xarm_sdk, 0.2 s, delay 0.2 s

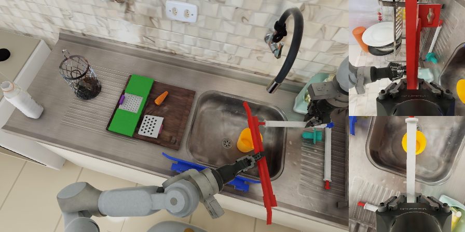R 597 -264 272, -3 -6 -100, 95 30 -4, 18. L 424 -113 327, 66 -73 -15, -9 12 -99, 22. Camera 173 102 1025, 40 11 -91, 27 -96 0
right.set_servo_cartesian([596.8, -263.8, 271.9, -177.6, 2.7, 107.9])
right.set_gripper_position(149)
left.set_servo_cartesian([423.7, -112.6, 327.2, -98.9, 0.7, -138.1])
left.set_gripper_position(184)

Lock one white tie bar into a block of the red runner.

right.set_servo_cartesian([598.6, -260.2, 270.5, -177.7, 2.7, 107.7])
right.set_gripper_position(0)
left.set_servo_cartesian([423.8, -112.6, 327.4, -98.8, 0.7, -138.1])
left.set_gripper_position(0)
